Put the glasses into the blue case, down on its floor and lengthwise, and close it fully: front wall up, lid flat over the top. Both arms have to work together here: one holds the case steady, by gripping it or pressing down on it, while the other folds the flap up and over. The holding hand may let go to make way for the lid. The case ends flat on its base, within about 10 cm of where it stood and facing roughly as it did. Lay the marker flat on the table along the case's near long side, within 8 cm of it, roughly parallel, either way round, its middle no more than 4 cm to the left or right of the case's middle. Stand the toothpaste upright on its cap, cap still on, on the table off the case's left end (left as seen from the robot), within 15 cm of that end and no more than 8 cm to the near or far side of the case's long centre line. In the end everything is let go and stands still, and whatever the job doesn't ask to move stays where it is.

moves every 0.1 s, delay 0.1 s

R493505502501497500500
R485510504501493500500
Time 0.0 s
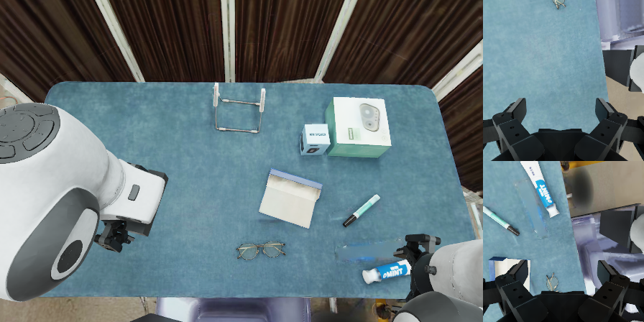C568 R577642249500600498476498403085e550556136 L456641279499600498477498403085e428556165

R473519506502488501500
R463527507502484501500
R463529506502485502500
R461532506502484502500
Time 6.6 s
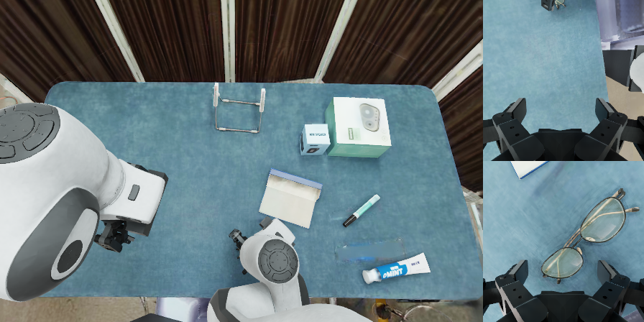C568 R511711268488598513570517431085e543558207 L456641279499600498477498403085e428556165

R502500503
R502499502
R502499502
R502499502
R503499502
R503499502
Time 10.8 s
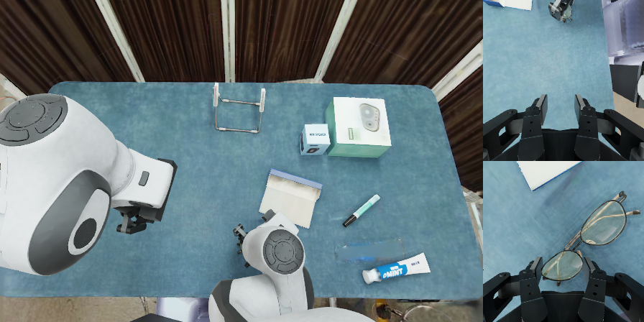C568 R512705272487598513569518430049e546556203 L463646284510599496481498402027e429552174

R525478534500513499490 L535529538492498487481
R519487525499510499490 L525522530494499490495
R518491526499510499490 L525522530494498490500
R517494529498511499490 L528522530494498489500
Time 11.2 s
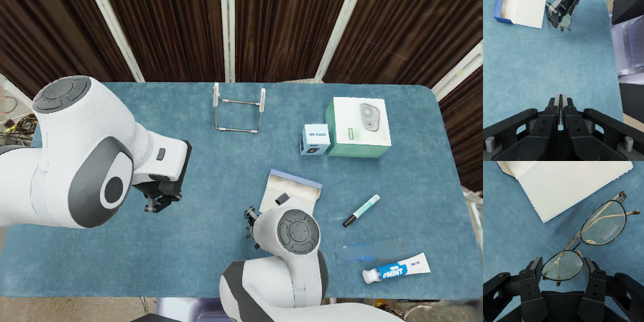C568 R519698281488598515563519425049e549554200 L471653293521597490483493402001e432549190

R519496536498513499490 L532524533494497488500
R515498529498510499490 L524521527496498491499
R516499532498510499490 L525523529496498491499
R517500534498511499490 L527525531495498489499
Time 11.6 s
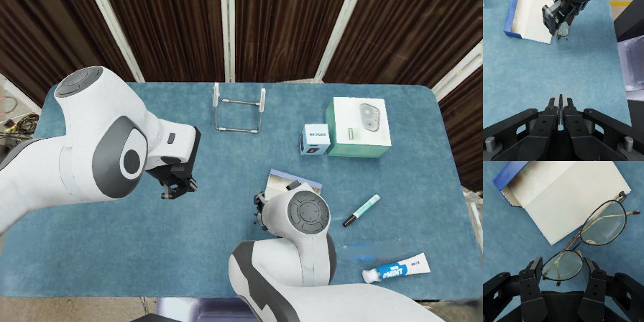C568 R524697290490598516556519419049e550555203 L479658299531594486485490402001e436548202

R520499539498513499490 L531526534495498488499
R515498530498510499490 L523522529496499491499
R516498531498510499490 L524525530496498491499
R516498532499511499490 L527526532496498490499
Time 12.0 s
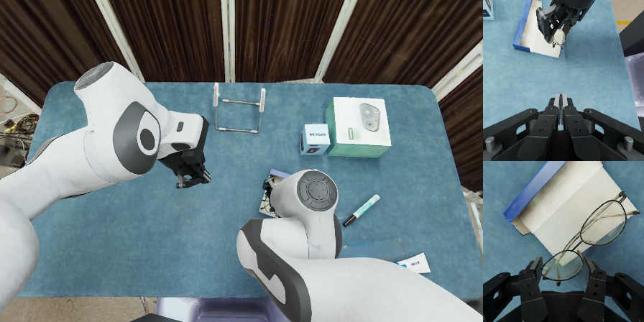C568 R529697299491598517548519414049e550558208 L486663306541590483487487402001e440549214

R518498536499512499490 L531527534495497488499
R514498528499509499490 L524522528496498491499
R510502521498507499490 L525524528496499491499
R506506514498506499490 L528524529495499490499
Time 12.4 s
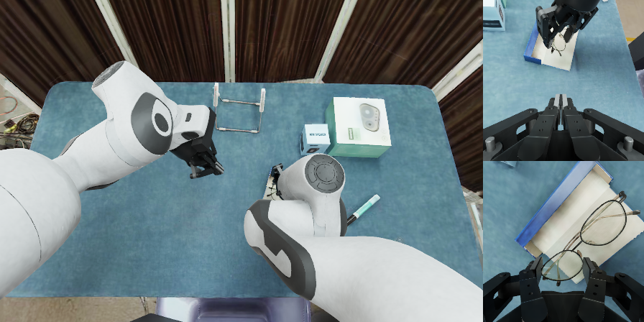C568 R534697308492598518540520411049e551560213 L493669313550585481489485402001e444553226

R504509511498505499490 L532525531494498488499
R502506508498504498490 L526520525495499490499
R501502506499503498490 L525522525495499490499
R501498505500503499490 L524520524496499490499
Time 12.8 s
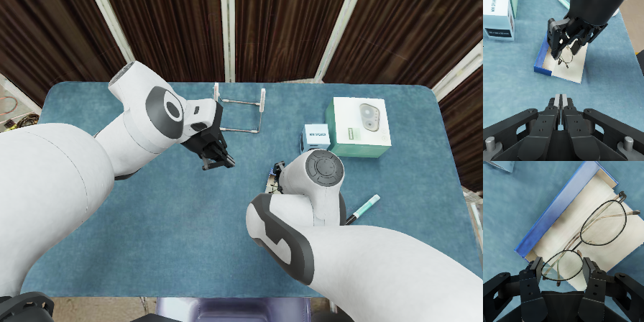C568 R535701310492598517538518409049e551562216 L500675320558579479490482402001e448557236

R500495504500503499490 L523517523496499490499
R500494504 L521516521496499491499
R500494504 L517514518497499492499
R500494504 L515511516497500492499
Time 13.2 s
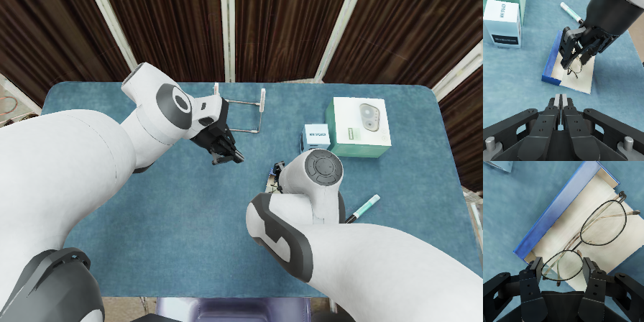C568 R536701310492598516538518409049e551563217 L505679325563575478491479403001e451562243

R500494504 L513509513497500493499
R500494503 L511507512498500493499
R500496501 L511507511498500494499
R499497499 L510507510498500494499
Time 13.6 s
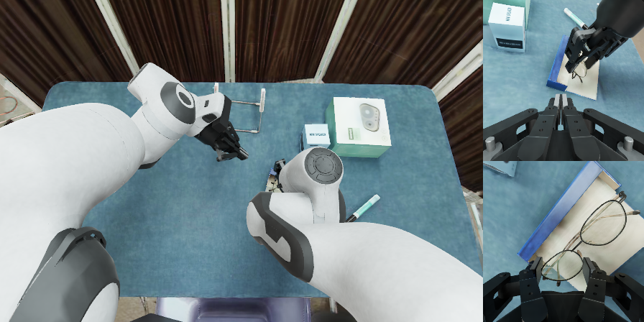C568 R536701311493598517536519409049e551563217 L508682329566571477491477403001e452566248

R499498498 L511507510498500494499
R498498497 L509506509499500494499
R498498497 L507505507499500495499
R498498497 L506504505499500496499
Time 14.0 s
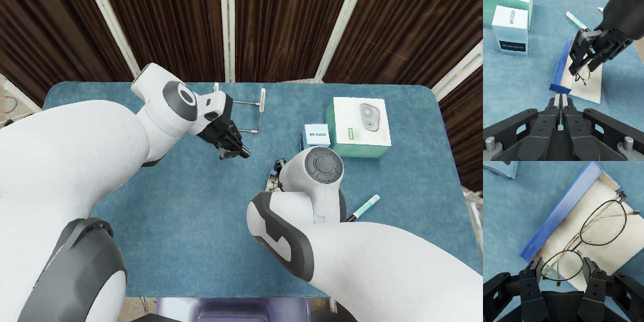C568 R536700312493598518535519408049e551563217 L510683330568570477491477403001e452568250

R498498497 L505503503499500496499
R499498497 L505502503499500496499
R499498498 L504502503499500496499
R499498498 L504502503499500496499
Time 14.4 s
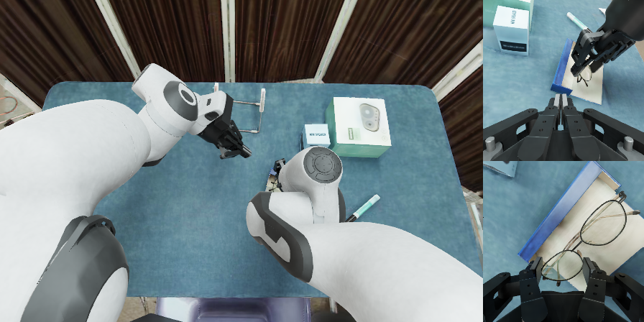C568 R536700311493598517536518408049e550563217 L511684331568569477491477403001e452568251

R500498499 L504502503499500497499
R500498499 L504502502499500497499
R500498499 L504502502499501497499
R500498499 L504502502499501497499
R500498498 L504502502499500497499
R500498498 L504502502499500497499
R500498499 L504503502499500497499
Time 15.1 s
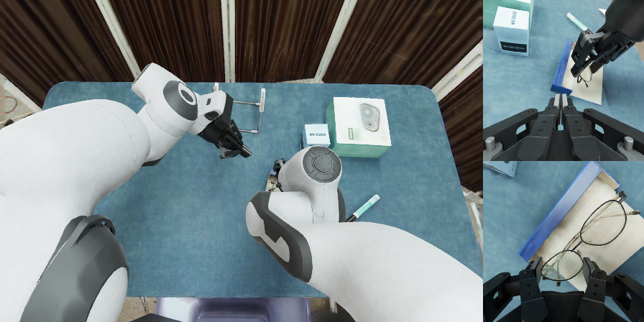C568 R536700311494598517536518408049e550563217 L511683331569569477491476403001e452568251

R500498499 L504503502499500497499
R499504495 L504503502499500497499
R498510491500499500490 L504503502499500497499
R498517490 L503503502499500497499
R498522489 L503502502500501497499
R498520491 L502502503
R498519494 L501501502
R498517496
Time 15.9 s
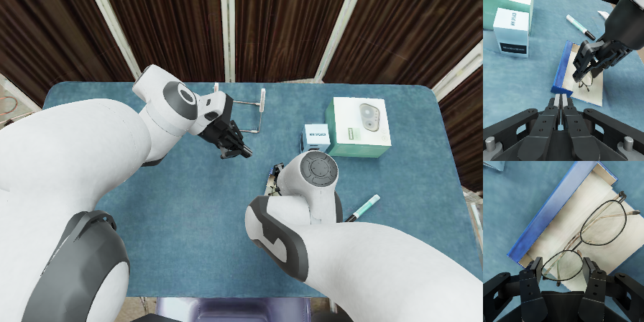C568 R536705309494599515536516408049e550564219 L511684331570567476490476403001e452569252

R498515497
R497512498 L501498500
R497511498 L501498500
R497511498
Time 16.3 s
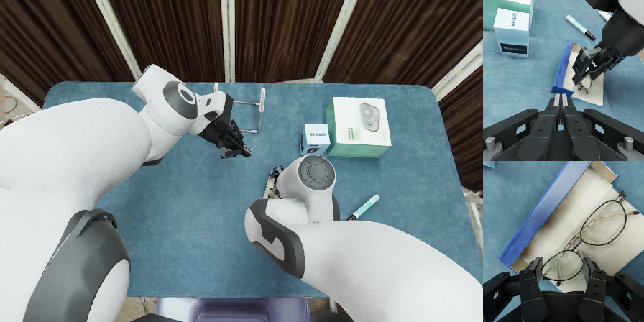C568 R536708309495599515536516408049e549566221 L511684331570567476490476403001e452569252

R497512499
R497512499
R497510499
R497508500
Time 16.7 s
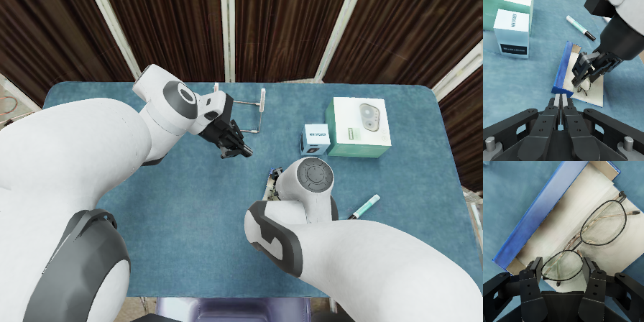C568 R536710308495599515536516408049e549567222 L511684332570567476489477403001e452569252

R497505500
R497504501
R497503501
R497503501
R497503501
R497503501
R497503501
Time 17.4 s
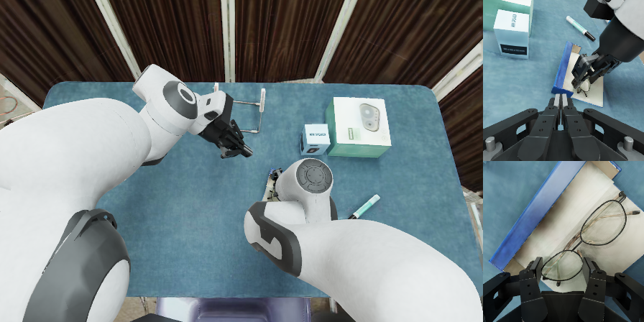C568 R536711308495599516536516408049e549567222 L512684332570567476489477403001e452569252

R498504500
R500504499
R502503498
R502503498
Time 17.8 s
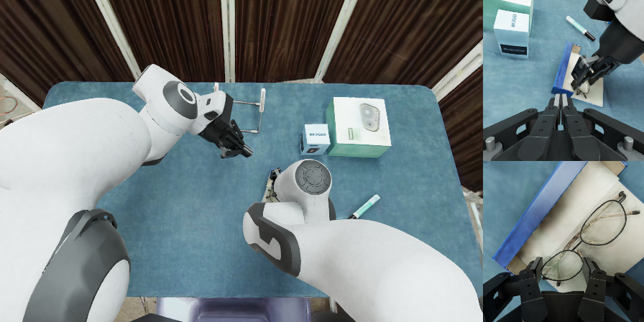C568 R534711309494598517537518409049e549567223 L512684332570567476489477403001e452569252

R502503498
R502503498
R502503498
R502503498
R502503498
R502503498
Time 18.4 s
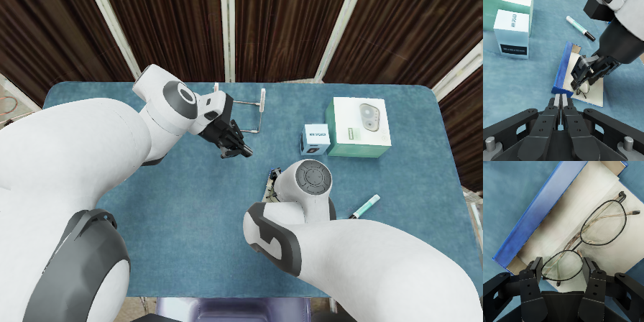C568 R535711309494598517536518409049e549567223 L512684332570567476489477403001e452569252

R502503498
R502503498
R502503498
R502503498
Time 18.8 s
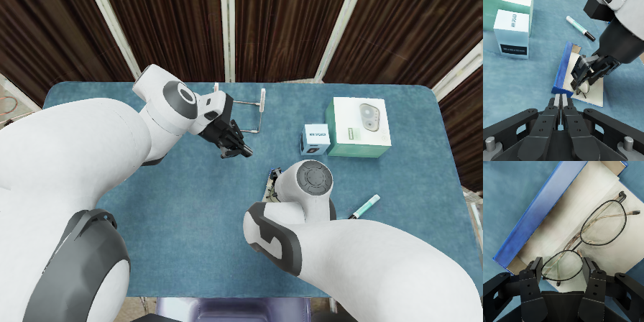C568 R535711309493598517536518409049e549567223 L512684332570567476489477403001e452569252

R502503498
R502503498
R502503498
R502503498
R502503498
R502503498
R502503498
R502503498
R502503498
R502503498
R502503498499499500514
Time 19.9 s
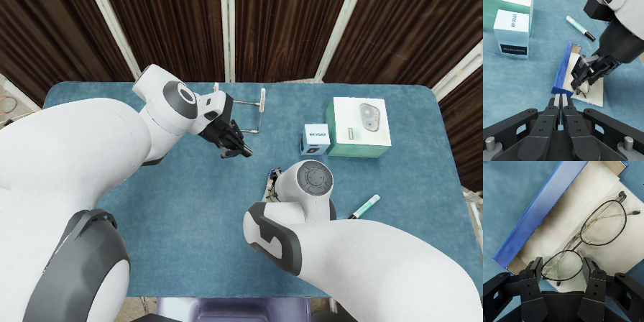C568 R535711309493598517536519409049e549567223 L512684332570567476489477403001e452569252

R502503498499499500511
R502503498499500500511
R501502498
hold
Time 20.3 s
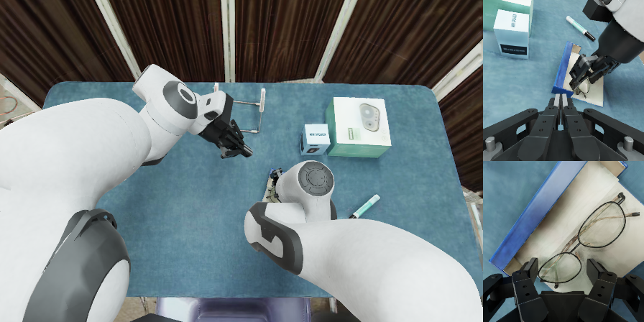C568 R535712308493598517537518409061e550568223 L512684332570567476489477403001e452569252

R498497500
R497495501
R497495501
R497495501
R497495501
R497495501
R497485501
R497475501
R498464499500498500500
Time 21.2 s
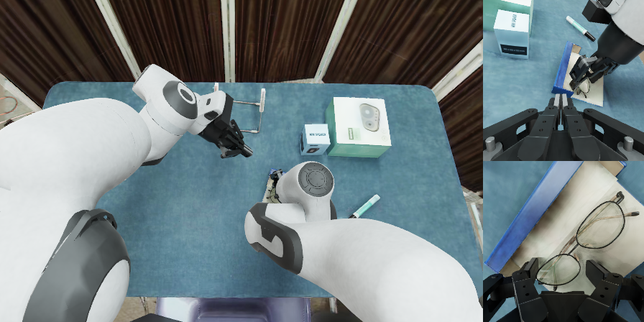C568 R536713308493598517537518409061e550568223 L512684332570567476489477403001e452569252

R498454497500495499500
R500460490498488498500
R502469484497481496500
R505481478496477495500
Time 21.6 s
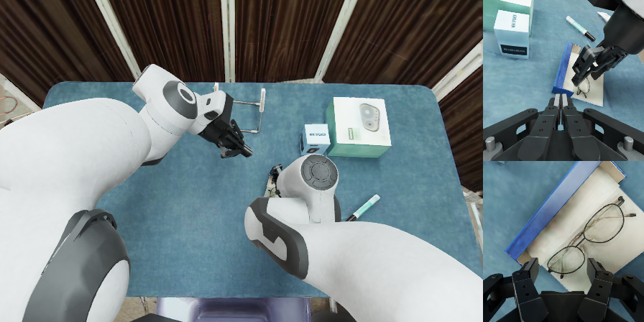C568 R535705309492598516543518411061e551564219 L512684332570567476489477403001e452569252

R507489476496475495500
R508493476496474494500
R508493477496474494500
R508492478496474494500 L507504497
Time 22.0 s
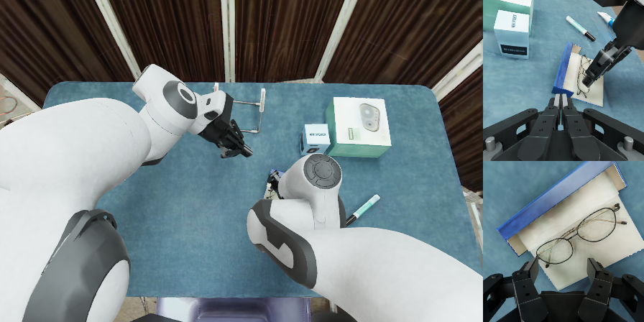C568 R535704304492599510564513424061e552562216 L512684332570567476489477403001e452569252

R508490478496473494500 L513507494
R508489479497474494500 L525513489
R508489479497475494500 L534519485
R508488483498481495500 L530521487
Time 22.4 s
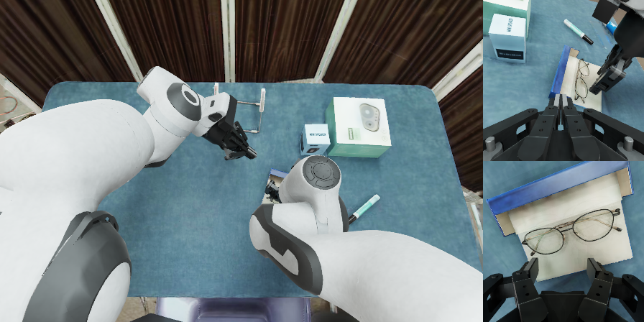C568 R536705299494600505582508443061e553562216 L516684329571565475488476404001e453569252

R508490484498482495500 L532526489
R509492485498482494500 L529528493501498503499
R509493485498483494500 L526529497501498502499
R508499489498487495500 L521530502
